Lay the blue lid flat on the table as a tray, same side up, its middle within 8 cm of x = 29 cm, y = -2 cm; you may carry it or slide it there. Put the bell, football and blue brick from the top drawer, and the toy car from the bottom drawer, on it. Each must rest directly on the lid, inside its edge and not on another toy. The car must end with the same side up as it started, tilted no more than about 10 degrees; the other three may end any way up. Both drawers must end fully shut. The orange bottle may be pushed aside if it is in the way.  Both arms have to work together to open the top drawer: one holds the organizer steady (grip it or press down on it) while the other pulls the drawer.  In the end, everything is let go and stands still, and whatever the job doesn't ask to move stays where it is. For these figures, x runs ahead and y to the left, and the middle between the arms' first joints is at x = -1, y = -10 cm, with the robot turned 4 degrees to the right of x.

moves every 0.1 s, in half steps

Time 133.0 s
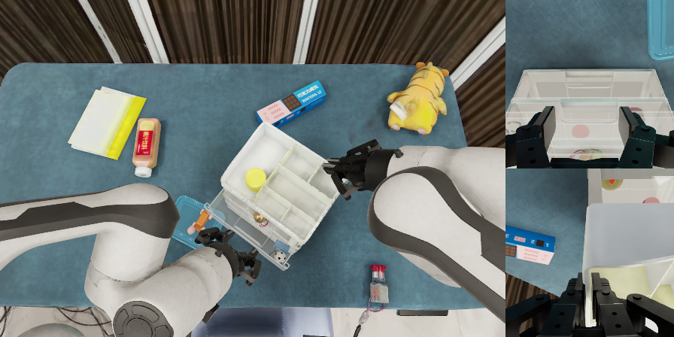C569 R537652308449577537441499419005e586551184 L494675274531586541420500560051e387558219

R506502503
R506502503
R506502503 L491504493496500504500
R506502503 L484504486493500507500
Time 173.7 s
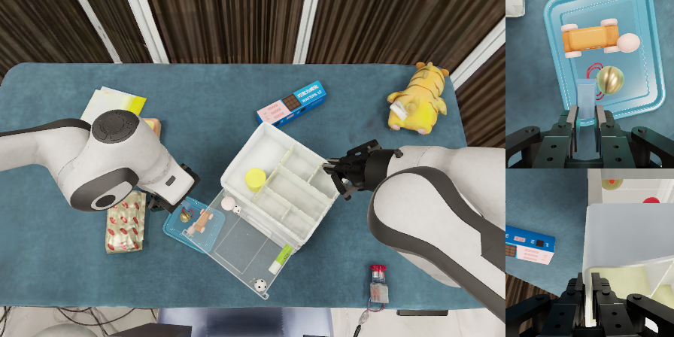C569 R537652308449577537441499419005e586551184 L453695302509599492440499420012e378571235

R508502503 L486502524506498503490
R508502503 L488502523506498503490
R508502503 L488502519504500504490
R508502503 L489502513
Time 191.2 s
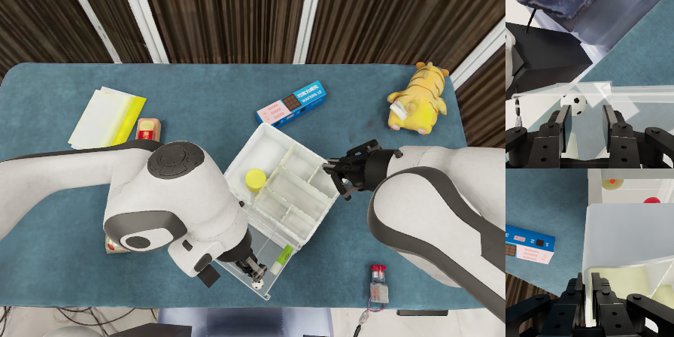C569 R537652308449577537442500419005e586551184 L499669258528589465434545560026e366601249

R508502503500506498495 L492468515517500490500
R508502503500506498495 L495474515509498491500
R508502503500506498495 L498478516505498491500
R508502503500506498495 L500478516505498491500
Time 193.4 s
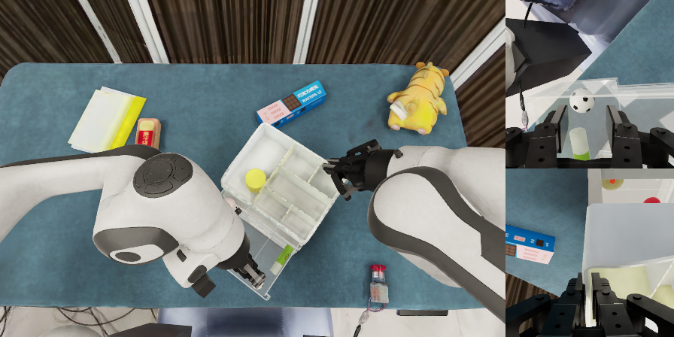C569 R537652308449577537442500419005e586551184 L500667257532590471437543565032e363603246

R508502503500506498495 L524516483498492502500
R508502503500506498495 L517518490498492502500
R508502503500506498495 L512520497500492502500e511494513
R508502503500506498495 L508524501500492502500e509496511
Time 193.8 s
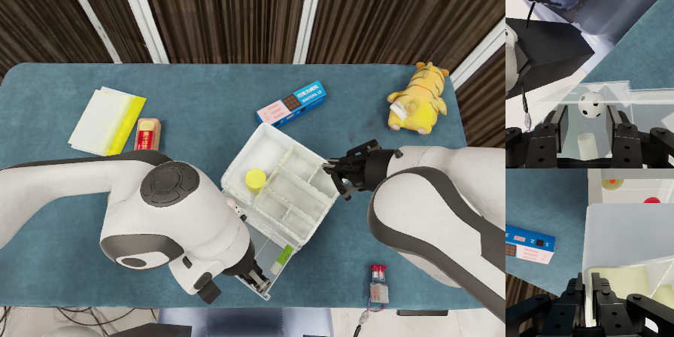C569 R537652308449577537442500419005e586551184 L501669255532590471437543565032e364604248

R508502503500506498495 L508526499498492502500
R508502503500506498495 L510518497498492502500
R508502503500506498495 L510512497498492502500
R508502503500506498495 L506508499503494508500
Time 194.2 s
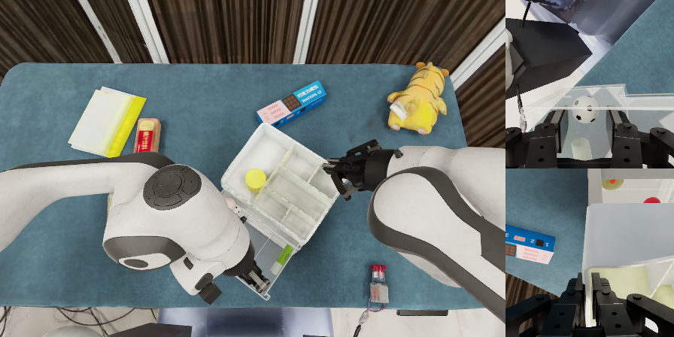C569 R537652308449577537442500419005e586551184 L501671255531590471437543565032e365604248

R508502503500506498495 L502508502509498513500
R508502503500506498495 L498510504514500517500
R508502503500506498495 L495510507518502522500
R508502503500506498495 L495508509516498520500
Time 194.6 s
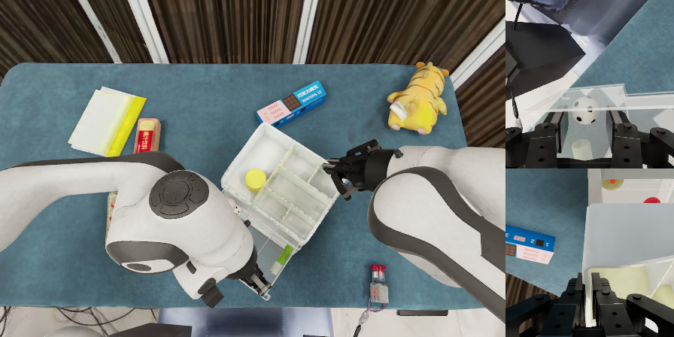C569 R537652308449577537442500419005e586551184 L501671255528593475437537568032e366603250

R508502503500506498495 L495510507512496517500
R508502503500506498495 L497510506507496513500e523460510
R508502503500506498495 L497510506505496512500
R508502503500506498495 L499510506503494510500
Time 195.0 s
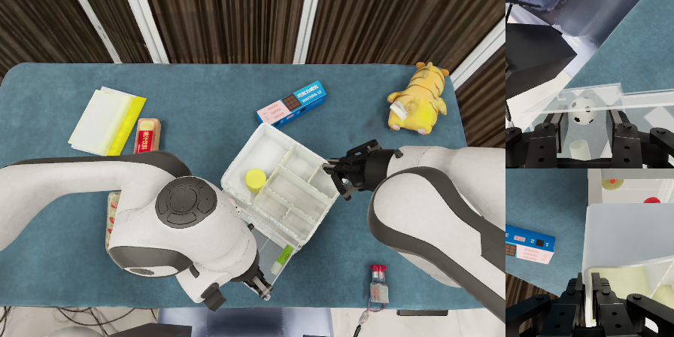C569 R537652308449577537442500419005e586551184 L501671255525594478436533570032e367600251

R508502503500506498495 L499508506503494510500
R508502503500506498495 L499508506503496508500
R508502503500506498495 L498506504503498506500
R508502503500506498495 L498504504
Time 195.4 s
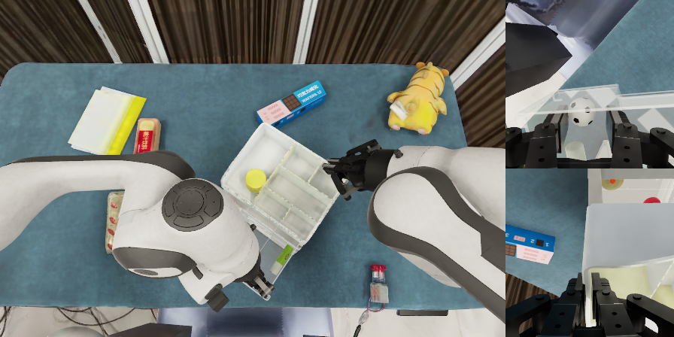C569 R537652308449577537442500419005e586551184 L501672255522595479434530569032e369598251

R508502503500506498495
R508502503500506498495
R508502503500506498495
R508502503500506498495 L502496500
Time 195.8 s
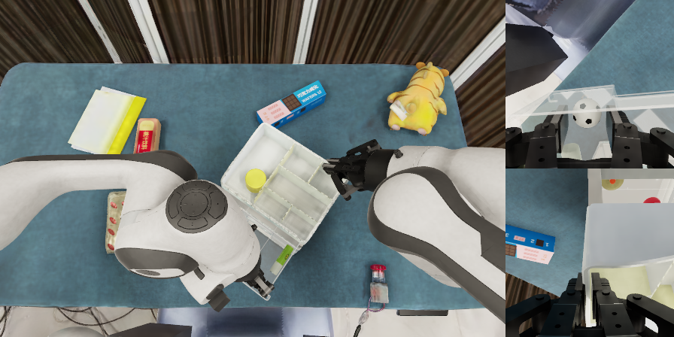C569 R537652308449577537442500419005e586551184 L500673256520596480434529569032e370597251

R508502503500506498495 L504496500
R508502503500506498495 L504496500
R508502503500506498495 L502496498
R508502503500506498495
R508502503500506498495
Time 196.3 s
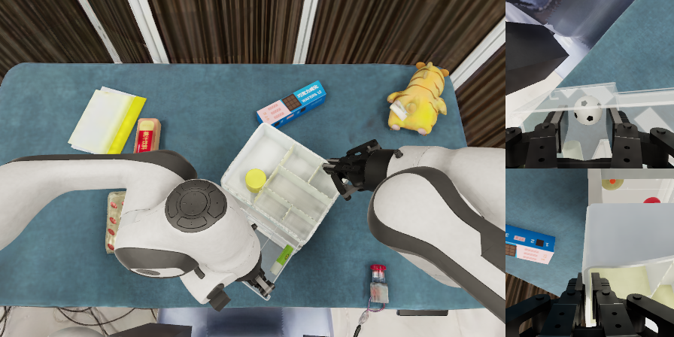C569 R537652308449577537442500419005e586551184 L501672256521596480434529569032e370597251

R508502503500506498495
R508502503500506498495 L500498498498500498468
R508502503500506498495 L500498496498500498468
R508502503500506498495 L500498496498500498470
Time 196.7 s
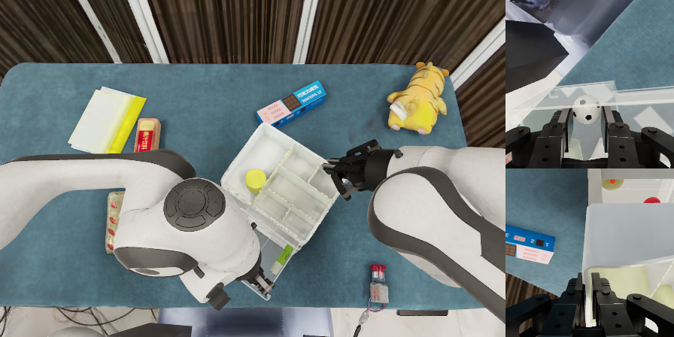C569 R537652308449577537442500419005e586551184 L501672257522596480433529569023e369597251

R508502503500506498495 L499500494498500500477
R508502503500506498495 L499500494498500500477
R508502503500506498495 L499500494498500500477
R508502503500506498495 L499500494
R508502503500506498495 L499500494
R508502503500506498495 L499500494
R508502503500506498495
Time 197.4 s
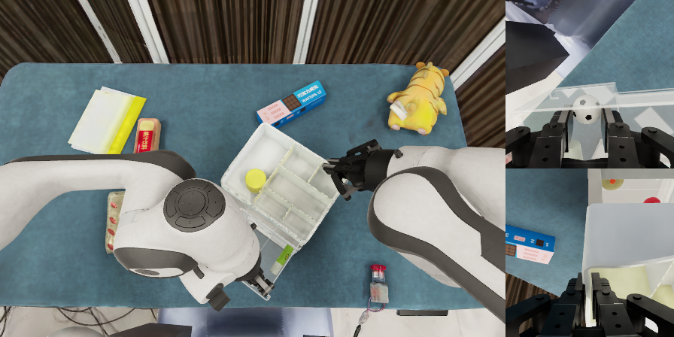C569 R537652308449577537442500419005e586551184 L501672256522595480433530568023e369597251

R508502503500506498495
R508502503500506498495
R508502503500506498495
R508502503500506498495
R508502503500506498495
R508502503500506498495
R508502503500506498495
R508502503500506498495
R508502503500506498495
R508502503500506498495
R508502503500506498495
R508502503500506498495
R508502503500506498495
R508502503500506498495 L498488504
R508502503500506498495 L497476510
R508502503500506498495 L494458517
R508502503500506498495 L491442525502502500490
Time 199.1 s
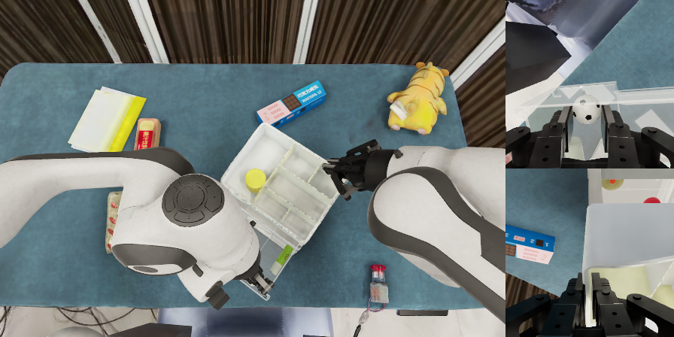C569 R537652308449577537442500419005e586551184 L500670256521595479432530567023e368598250

R508502503500506498495 L467420550506506501490
R509502505500506498495 L443406572508510501490
R509502505500506498495 L431414586510514501490
R509502505500506498495 L427426590512514501490
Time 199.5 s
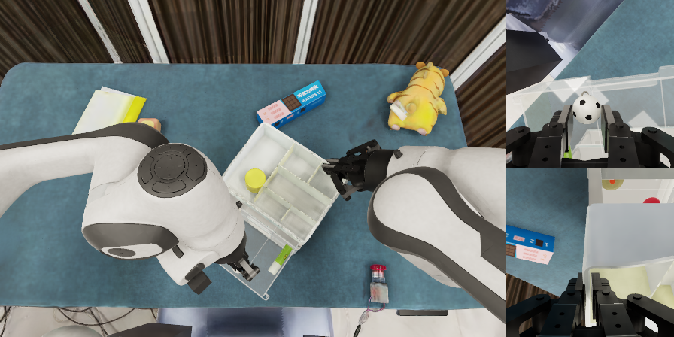C569 R537652308449577537442500419005e586551184 L492659263517596480434527570023e365599246

R509502505 L430440584512512501490
R509502505 L454456563510510499490e483508476
R509502505 L454464557510512501490e486506477
R509502505 L450470558512514501490
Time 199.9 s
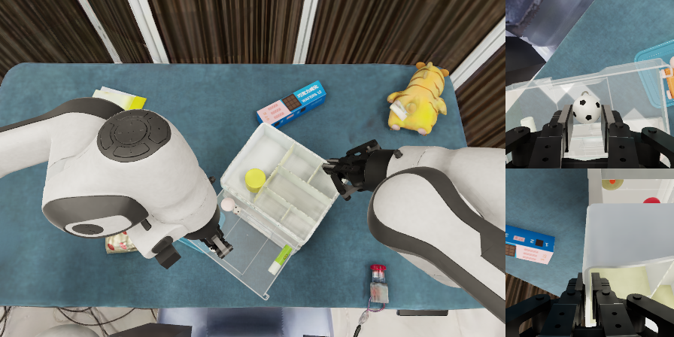C569 R537652308449577537442500419005e586551184 L481654271515597482436523573023e360602239

R509502505 L438470565512516501490
R509502505 L450474560514512501490
R509502505 L442484562514512501490
R509502505 L436496563516512500490
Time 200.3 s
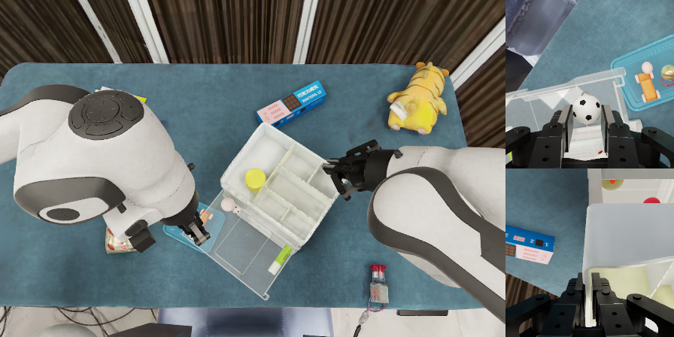C569 R537652308449577537442500419005e586551184 L473653276513598482438522576023e358604235

R509502505 L429504568518514502490
R509502505 L442504560516512500490e487492455
R509502505 L446520556514512499490e487496453
R509502505 L445538554514512499490
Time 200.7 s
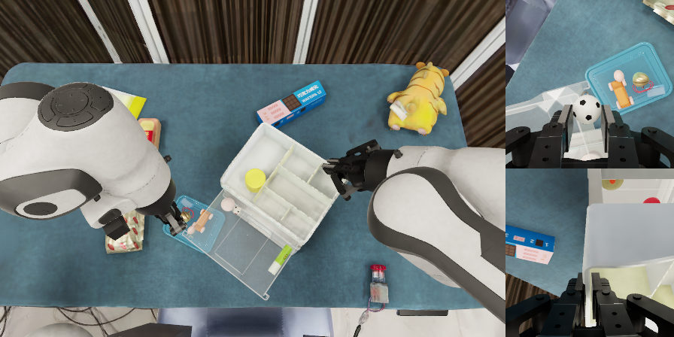C569 R537652308449577537442500419005e586551184 L462655282511598485442518579023e355605227

R509502505 L441556552516514500490
R509502505 L456548543514512501490
R509502505 L468556536514512499490e492498463
R509502505 L475562535516512496490e494496464
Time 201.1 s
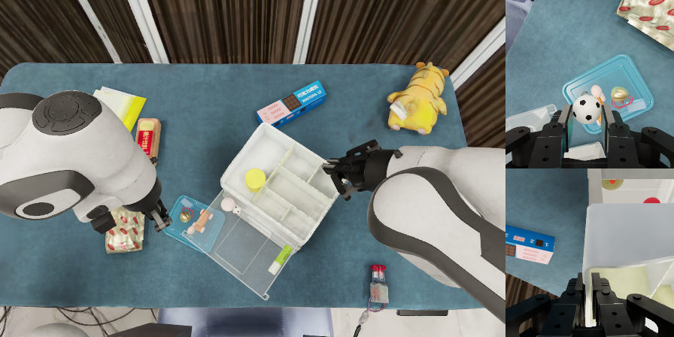C569 R537652308449577537441500419005e586551184 L453664285509599486445516582023e353607222

R509502505 L474576537516514498490
R509502505 L477564535516512498490
R509502505 L479568532514512501490
R509502505 L483572532514510501490
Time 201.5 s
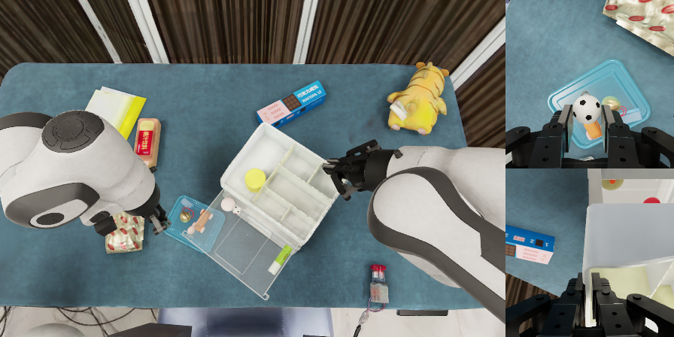C569 R537652308449577537441500419005e586551184 L450675286509599488448515584023e352610218

R509502505 L485574532514510501490
R509502505 L489572529514510501490e504482496
R509502505 L491562527514510501490e504478498
R509502505 L489550527514508503490
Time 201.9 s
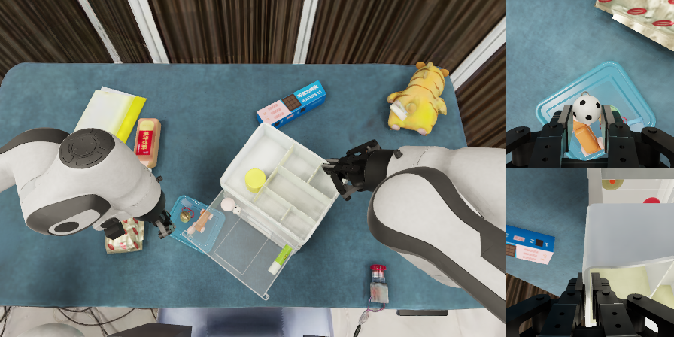C569 R537652308449577537441500419005e586551184 L451685286510599489450514585023e351612218

R509502505 L487542528513508505490
R509502505 L485534530513506505490
R509502505 L483530530513506505490
R509502505 L483522532513506507490
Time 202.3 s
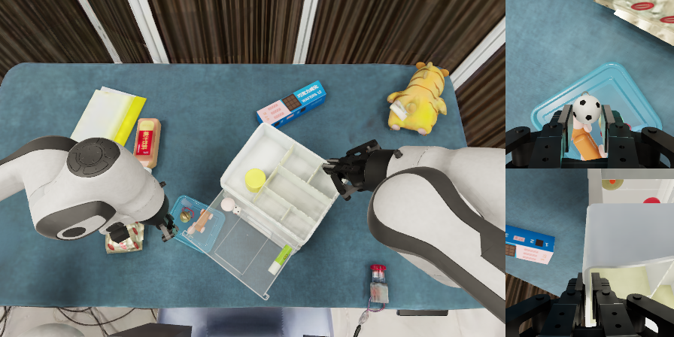C569 R537652308449577537441500419005e586551184 L451690286511599490451514586023e351614218

R509502505 L483520532511506507490
R509502505 L483520532511506507490
R509502505 L483522532511506507490
R509502505 L485524532511506507490
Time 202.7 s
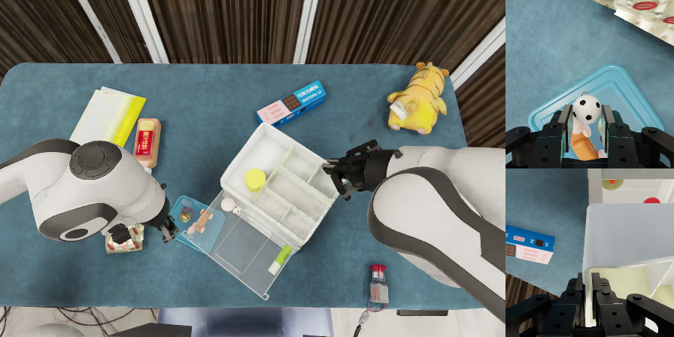C569 R537652308449577537441500419005e586551184 L451692285511599490450514586023e351614218

R509502505 L485520532511506507490
R509502505 L485514534511506507490
R509502505 L485508534513506507490
R509502505 L484506536513506507490
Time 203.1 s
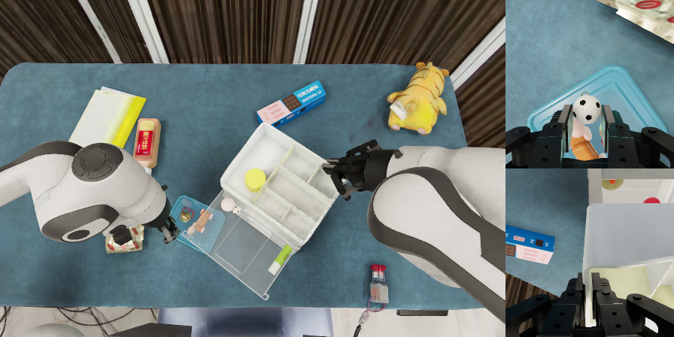C569 R537652308449577537441500419005e586551184 L451694285511599490451515586023e351615218

R509502505 L483506534513506507490
R509502505 L483506534511506507490
R509502505 L483506528509506509490
R509502505 L482506520505504510490
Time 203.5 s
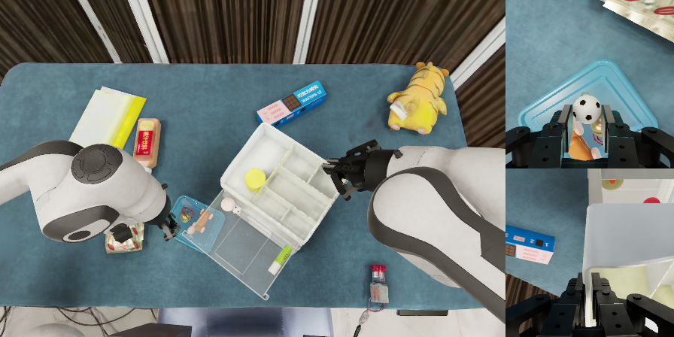C569 R537652308449577537441500419005e586551184 L451694288511599494452511587023e351613218

R509502505 L484506516503502508490
R509502505 L489504509
R509502505 L493502507
R509502505 L498500502
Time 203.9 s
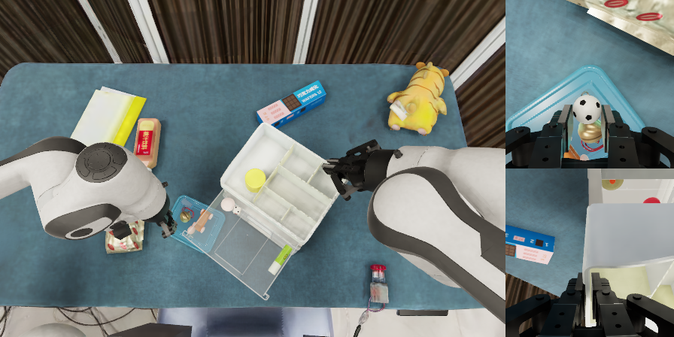C569 R537652308449577537441500419005e586551184 L449695290507600495453508588023e352608220

R509502505
R509502505 L506498497
R509502505 L506498495
R509502505 L506498495
R509502505 L506498495
R509502505 L506498495
R509502505 L506498495
R509502505 L506498495
R509502505 L506498495
R509502505 L506504495
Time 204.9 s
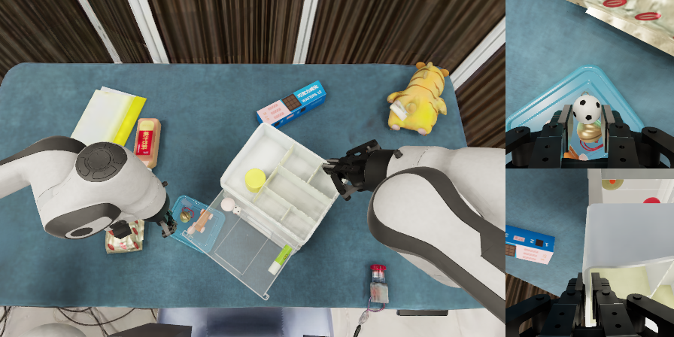C569 R537652308449577537441500419005e586551184 L449695290507600495453508588023e352609220

R509502505 L506510495
R509502505 L506518495
R509502505 L504522498
R509502505 L504524500
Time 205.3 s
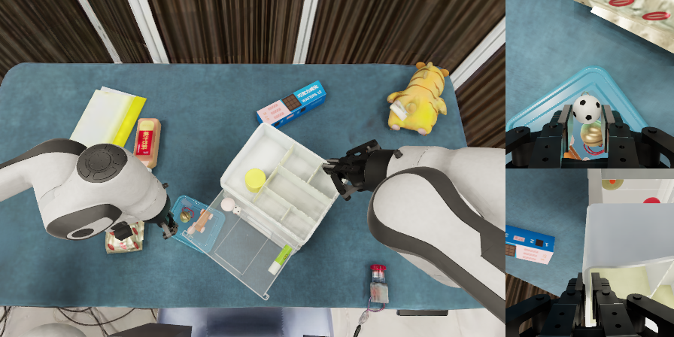C569 R537652308449577537441500419005e586551184 L449697289508599494452509587023e352610220

R509502505 L506524501
R509502505 L506522503
R509502505 L507520505
R509502505 L507520505
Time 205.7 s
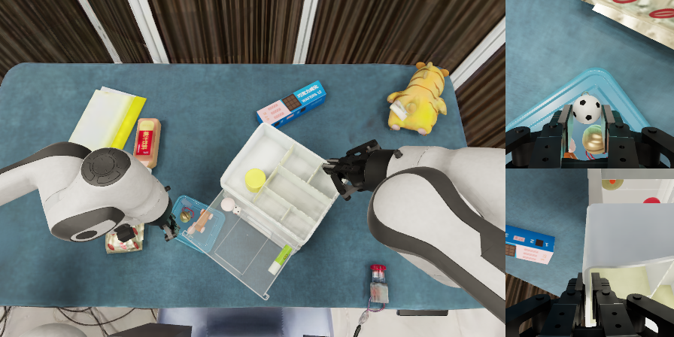C569 R537652308449577537441500419005e586551184 L450700288508599493453510588023e352611221

R509502505 L505520506
R509502505 L505520508
R509502505 L503518508
R509502505 L503514508
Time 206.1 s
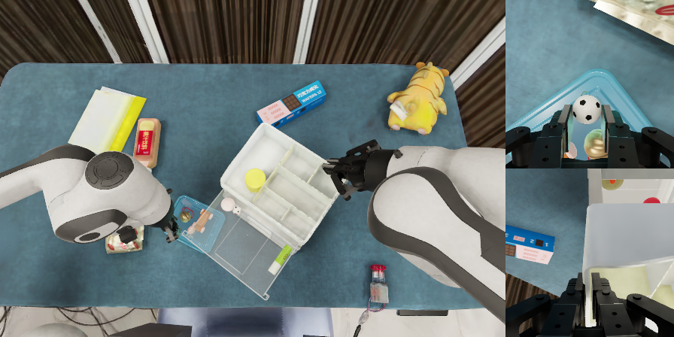C569 R537652308449577537441500419005e586551184 L450702288508599493454510588023e352612221

R509502505 L501510510
R509502505 L501506510
R509502505 L501504512
R509502505 L501504512
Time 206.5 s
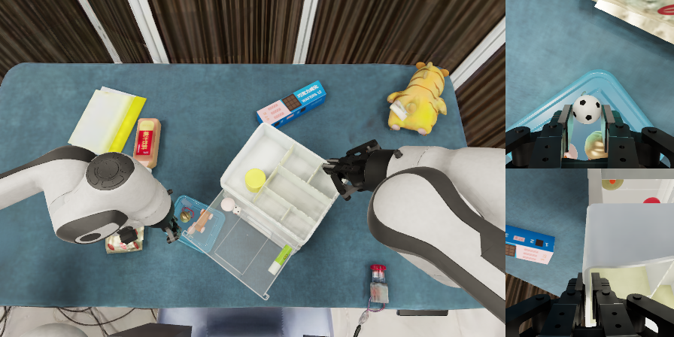C569 R537652308449577537441500419005e586551184 L450703288508599493454510588023e352612222

R509502505 L501504512
R509502505 L501504510
R509502505 L501502508
R509502505 L501502506
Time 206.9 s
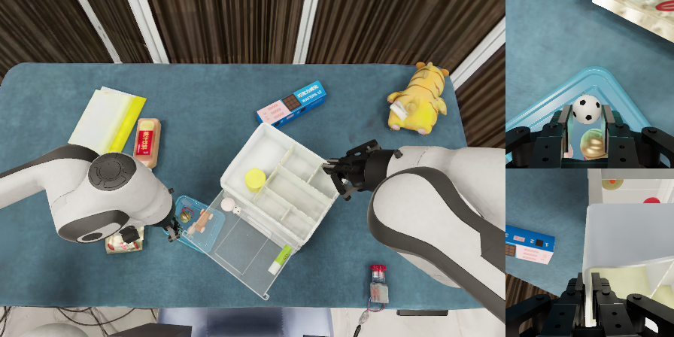C569 R537652308449577537441500419005e586551184 L451703289508600495453509588023e352612223

R509502505
R509502505
R509502505
R509502505
R509502505
R509502505
R509502505
R509502505
R509502505
R509502505
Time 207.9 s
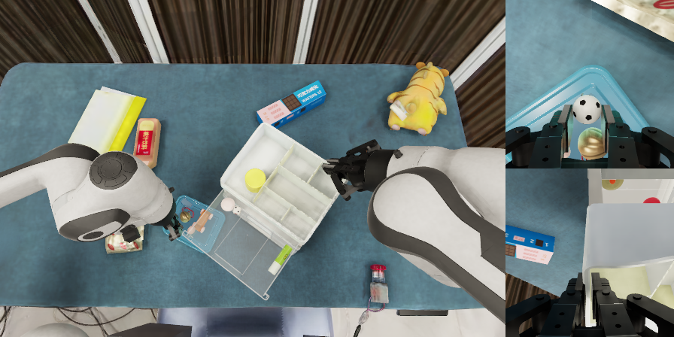C569 R537652308449577537441500419005e586551184 L451703289508600495452509587023e352612223

R509502505 L498498498500500500514
R509502505 L498498498500500500510
R509502505 L498498498500500500510
R509502505
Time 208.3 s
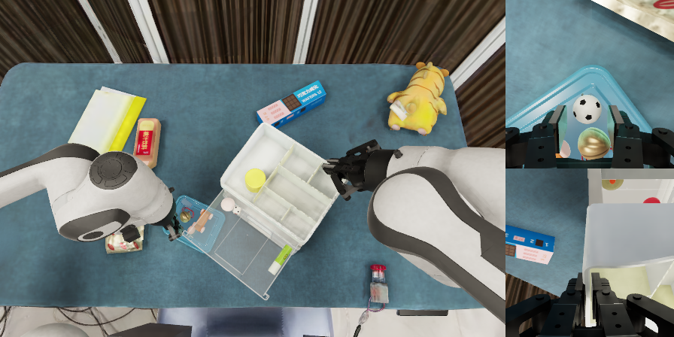C569 R537652308449577537441500419005e586551184 L451703289508600495452509587034e352612223

R509502505
R509502505
R509502505
R509502505
R509502505
R509502505
R509502505
R509502505
R509502505
R509502505 L500490498
R509502505 L500482498
R509502505 L498472500
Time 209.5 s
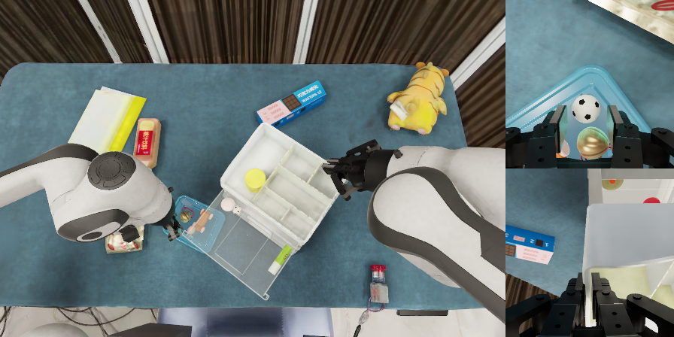C569 R537652308449577537441500419005e586551184 L450702290508600495452508587033e352612222

R509502505 L498468498
R509502505 L491454489
R509502505 L482442480496500500500
R509502505 L474412459498496502500
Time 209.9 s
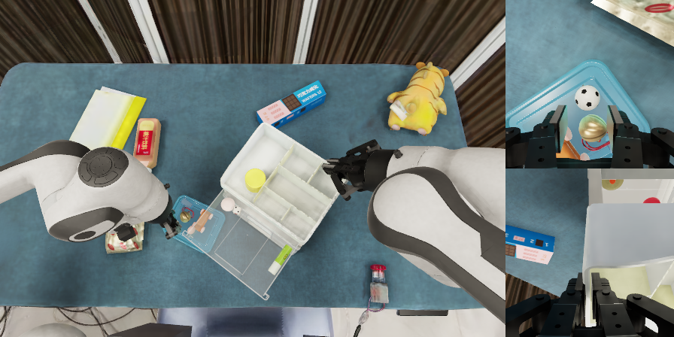C569 R537652308449577537441500419005e586551184 L450695289509600496450508587033e352610218

R509502505 L467386439498492502500
R509502505 L480372420500488502500
R509502505 L494366408502484502500
R509502505 L530378402506478499500
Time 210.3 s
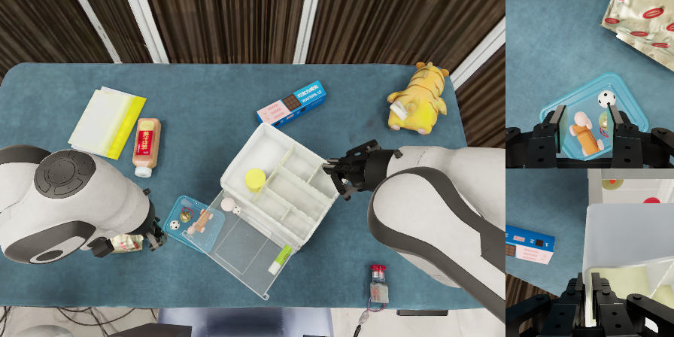C569 R537652308449577537441500419005e586551184 L447677280508600498444506583033e352605203

R509502505 L560390399508470497500
R509502505 L579422407508470497500e501502476
R509502505 L586446417506472497500e501494506
R509502505 L583464427506474497500
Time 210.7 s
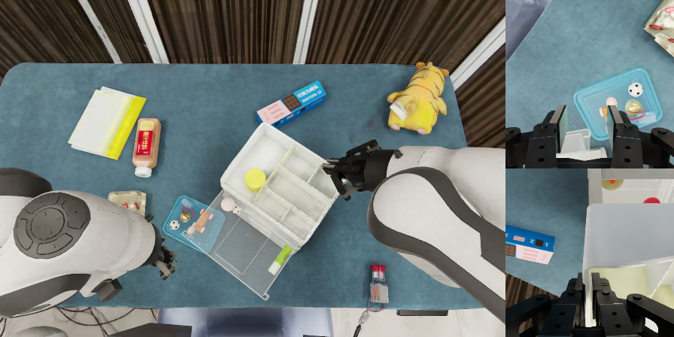C569 R537652308449577537441500419005e586551184 L457664268508600505432502574033e353604196

R509502505 L569476445502480498500
R509502505 L573486448502482496500
R509502505 L579494448502480496500
R509502505 L587500445504478498500
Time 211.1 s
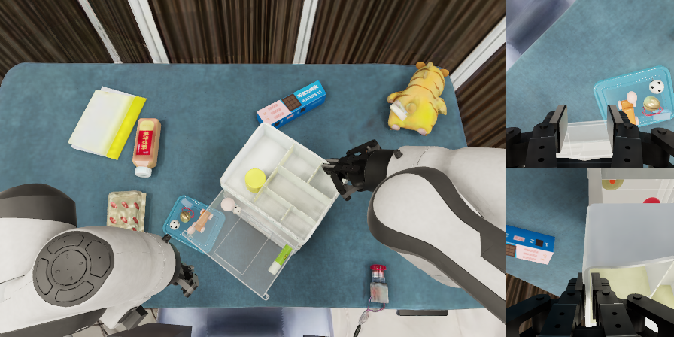C569 R537652308449577537441500419005e586551184 L466663261509599509424501565033e353603203

R509502505 L590510442504480498500
R509502505 L592516442504486498500e516534691
R509502505 L578516462501492494500e523512642
R509502505 L557514486501496494500e525486586
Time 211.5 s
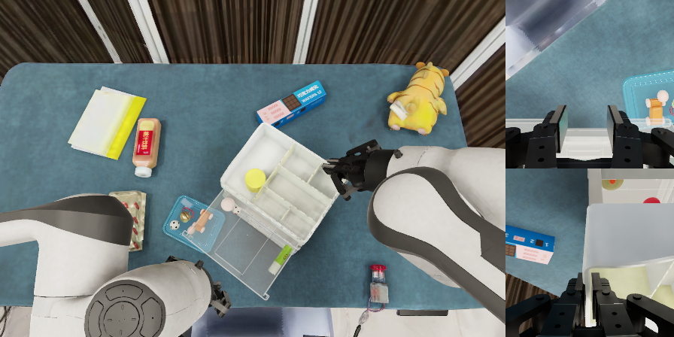C569 R537652308449577537441500419005e586551184 L479665254510599513419500559033e354607226

R509502505 L534510517504496496500
R509502505 L524508536506496495500
R509502505 L527508547508496495500
R509502505 L532510555512498495500
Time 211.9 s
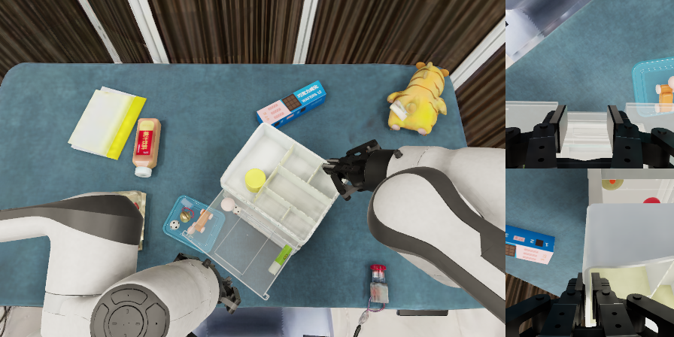C569 R537652308449577537441500419005e586551184 L483665257515597517419502558033e355606229

R509502505 L536512559514498495500
R509502505 L540512560514498495500
R509502505 L543512562515498494500
R509502505 L545512564515498494500
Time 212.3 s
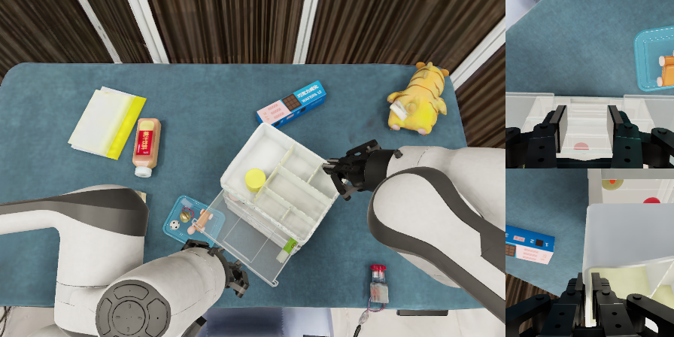C569 R537652308449577537441500419005e586551184 L488665265520595526419502558033e356604231

R509502505 L547512563515498494500
R509502505 L547512563515498494500
R509502505 L547512563515500494500
R509502505 L549512565515500492500
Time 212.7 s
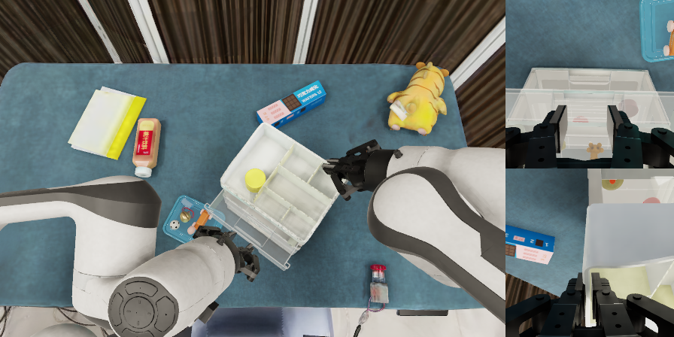C569 R537652308449577537441500419005e586551184 L493665272525591533419502558033e359601236

R509502505 L542510556512500495500
R509502505 L535510549508498499500
R509502505 L530510539
R509502505 L528510537
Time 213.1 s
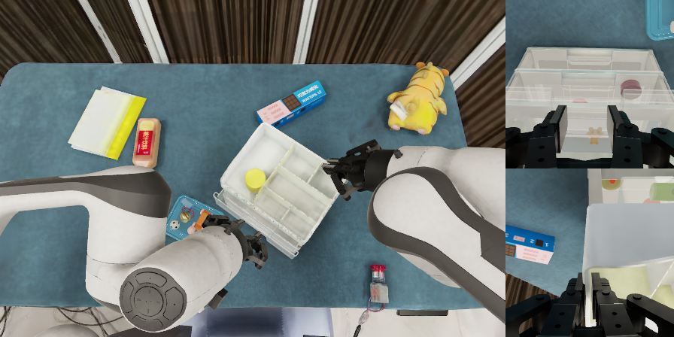C569 R537652308449577537441500419005e586551184 L497665279528588537419502558033e362600241

R509502505 L528510535
R509502505 L528510535
R509502505 L528510535
R509502505 L528510533
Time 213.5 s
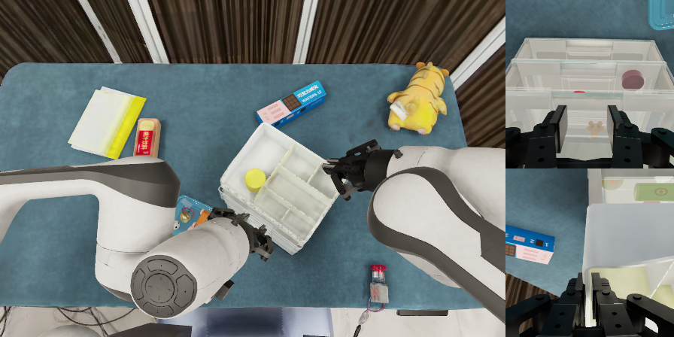C569 R537652308449577537441500419005e586551184 L500665282528588537419502558033e364598244

R509502505 L523510528
R509502505 L518510520
R509502505 L514510515
R508502503 L511510513
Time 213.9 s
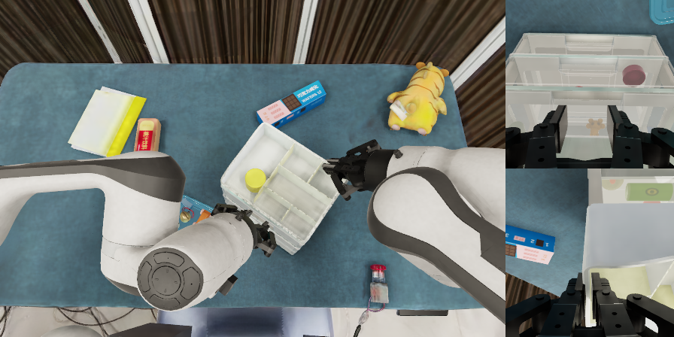C569 R537652308449577537441500419005e586551184 L501665284528589537419501558033e366598246

R508502503 L511508513
R508502503 L511508513
R508502503 L511508513
R506502503 L509508511
R506502501 L502506504
